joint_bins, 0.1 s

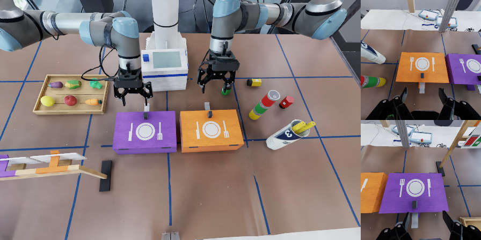R joints 28 -57 109 -96 84 70, 476 -142 169, 41 -5 -91, -1 -100 5, 88. L joints -30 -116 -120 -85 -87 -70, 453 190 213, 43 0 -90, 0 -100 -1, 88. Camera 850 -8 793, -43 7 -90, 7 100 5

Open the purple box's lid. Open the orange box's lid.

128 127 128 129 128 128 255 128 128 128 128 128 128 255
